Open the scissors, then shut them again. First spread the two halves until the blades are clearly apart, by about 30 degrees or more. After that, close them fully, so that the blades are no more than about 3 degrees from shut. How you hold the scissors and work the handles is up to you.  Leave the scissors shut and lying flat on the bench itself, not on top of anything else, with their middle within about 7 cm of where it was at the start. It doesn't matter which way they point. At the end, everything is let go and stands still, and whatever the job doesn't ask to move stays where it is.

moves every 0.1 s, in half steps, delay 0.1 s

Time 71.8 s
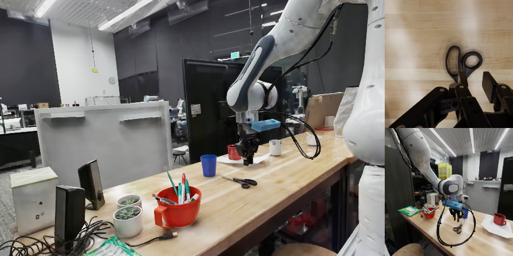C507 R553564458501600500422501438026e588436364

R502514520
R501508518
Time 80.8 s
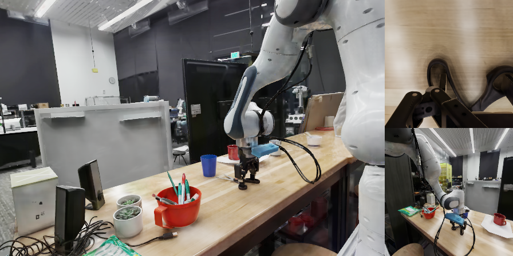C507 R552589461500600499423500436072e578443381

hold
hold
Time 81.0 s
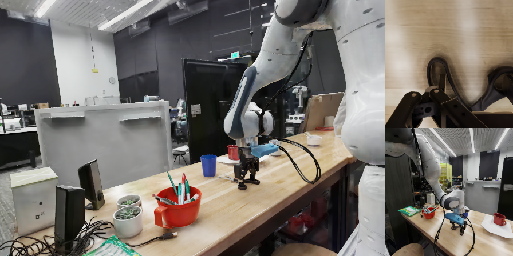C507 R552589461500600499423500436072e578443381

hold
hold
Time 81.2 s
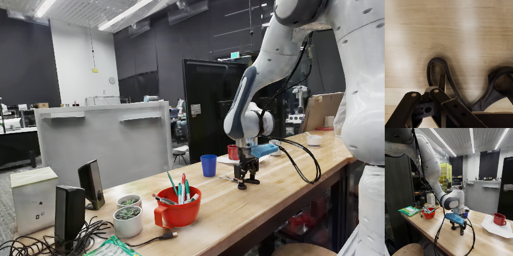C507 R552589461500600500424500436072e577443381

hold
hold
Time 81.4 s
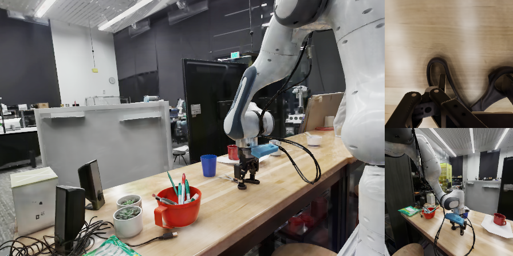C507 R552589461500600500424500436072e577443381

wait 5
R501498498
R502494499
R502494499
R502492499
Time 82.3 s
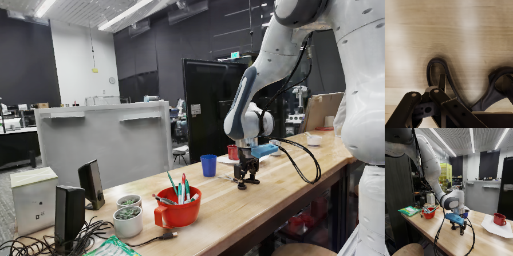C507 R552589461500600500423500436072e577443381

R502490499
R502488499
R502486499500500500492
R502486499500500500492
